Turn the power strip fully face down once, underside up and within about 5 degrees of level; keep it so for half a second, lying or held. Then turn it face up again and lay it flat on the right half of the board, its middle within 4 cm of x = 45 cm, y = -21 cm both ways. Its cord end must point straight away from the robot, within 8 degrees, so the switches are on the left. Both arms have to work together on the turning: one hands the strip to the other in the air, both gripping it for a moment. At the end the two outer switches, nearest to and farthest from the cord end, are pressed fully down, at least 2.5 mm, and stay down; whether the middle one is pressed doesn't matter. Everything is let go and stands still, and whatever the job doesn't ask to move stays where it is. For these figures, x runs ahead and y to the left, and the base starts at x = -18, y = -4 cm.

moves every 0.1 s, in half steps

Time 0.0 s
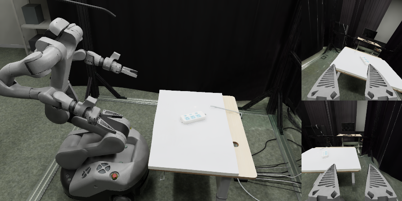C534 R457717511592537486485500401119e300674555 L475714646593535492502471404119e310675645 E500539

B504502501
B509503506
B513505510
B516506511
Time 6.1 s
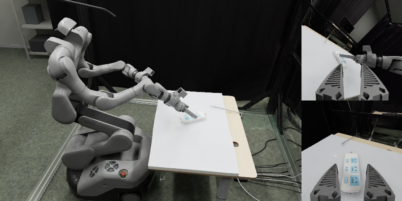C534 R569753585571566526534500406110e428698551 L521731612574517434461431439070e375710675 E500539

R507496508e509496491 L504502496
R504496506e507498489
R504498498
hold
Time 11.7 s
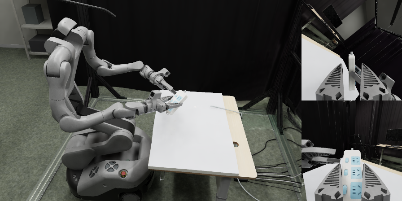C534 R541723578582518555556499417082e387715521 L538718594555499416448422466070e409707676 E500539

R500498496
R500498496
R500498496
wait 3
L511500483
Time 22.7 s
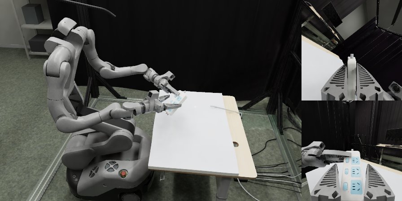C534 R538722576582518555556501417108e384715519 L546718583555499416449421467033e417708667 E500539

R515504507
R513504507
R513502507
R513502507
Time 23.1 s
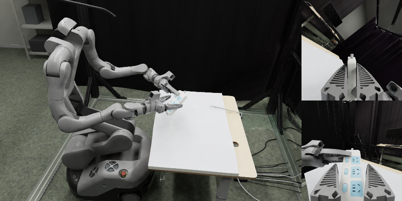C534 R540723577582518555556501417108e385715520 L546718583555499416449421467033e417708667 E500539

R510502505
R506498504500502498460
R504496504500502498460
R502498504498500498460
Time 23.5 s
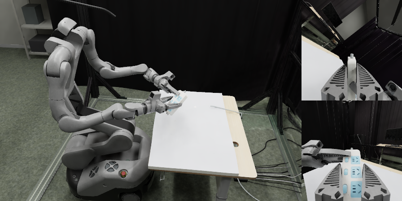C534 R541724577582518554555501417081e386716521 L546717583555499417448421467033e417708667 E500539

R502498502498500498460
R502498502498500500460
R502498502498500500460
hold
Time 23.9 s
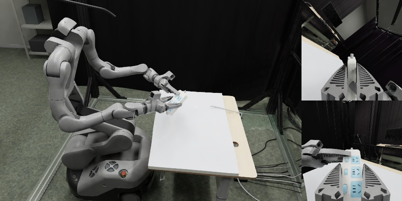C534 R541724577582518554555501417081e386716521 L546717583555499417448421467033e417708667 E500539

hold
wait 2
L498502500500500502537
L498502500500500502537
L498504500500500502532
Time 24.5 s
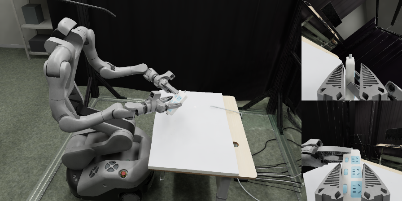C534 R541724578582518554555500417081e386716521 L546716582555499416448421467065e417708667 E500539

L502508504502498500507
L502508504
L502506504
L502504502
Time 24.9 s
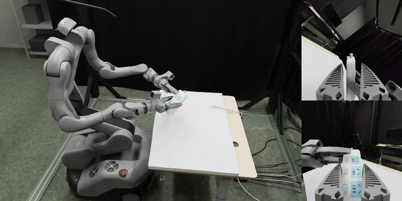C534 R541724578582518554555500417081e386716521 L546717582555499417448421467068e416709668 E500539

L487502523
L473502542
R505508488500504504490 L461488549
R510514475499508508490 L459474551
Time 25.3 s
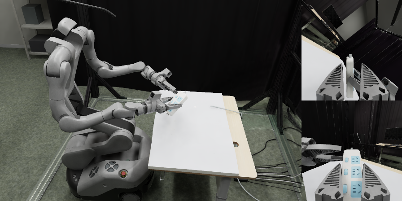C534 R541725576583521553554501416081e386716521 L541715591556499417448421466068e411709671 E500539

R512512473499510508490 L463472545
R518512465499514512490 L468466538
R521518456497516516490 L470454536
R523516454499516516490 L470448534
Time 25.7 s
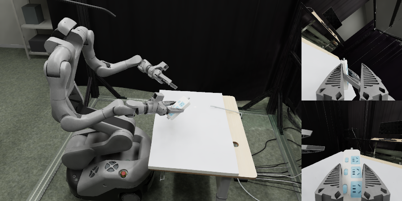C534 R545730569585530543545503411081e389716523 L535706600556499417448421466068e406709675 E500539

R514506475501510508490 L479470517
R516512469499512510490 L490492503
R523524450497518518490 L496500498e499492516
R523518454499518516490 Le499490520
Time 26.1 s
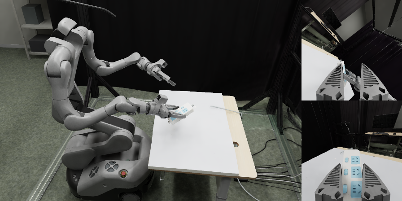C534 R548734561586539534536504407081e393715525 L533703601555499417448421467068e405708677 E500539

R523516458499518516490 L500504502
R525524448499520520490
R521520456499516516490
R523520458499516516490
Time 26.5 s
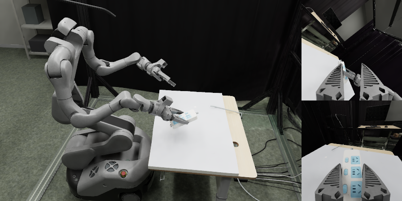C534 R553739550584551521522505402081e403714530 L533704602555499417448421466068e404708678 E500539

R526528446497520520490
R523522456499518516490 Le499492516
R523520456499518516490 Le499490518
R526530444497520520490 L500504504
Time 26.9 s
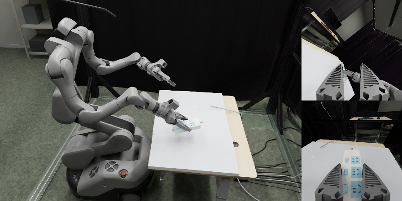C534 R557744542579560510509505401081e412710535 L534704602556499417448421466068e404707680 E500539

R523522456497516516490
R523522460497516516490
R525534448497520518490
R523528456497518516490
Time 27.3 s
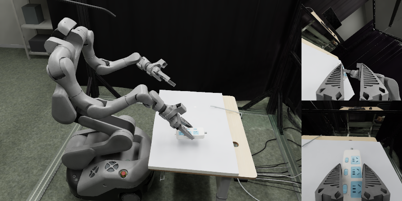C534 R561750530571570498495502400081e424704540 L533704601555499417448421466068e404707680 E500539

R516542475499512512490
R511558483501508508490
R507544485500506504490 Le501492514
R505528492 Le501492514
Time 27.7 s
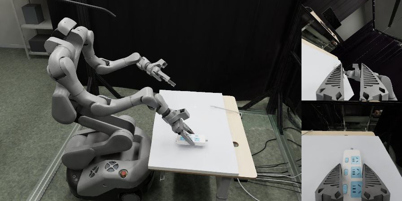C534 R563760526566575493489500401081e429700542 L533703601555499417448421467068e404706681 E500539

R506524496 L502504504
R502522498e495506486
R500518500e495506486
R498514500502500500520
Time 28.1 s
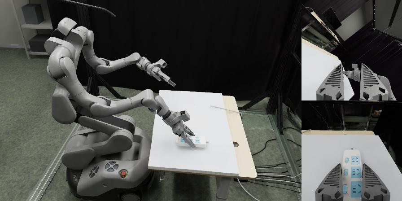C534 R564762525566574492488499401081e429701540 L533704601555499417448421466068e404706682 E500539

R498510502502500500520
R498508506502500500518
R497508508
R497508508
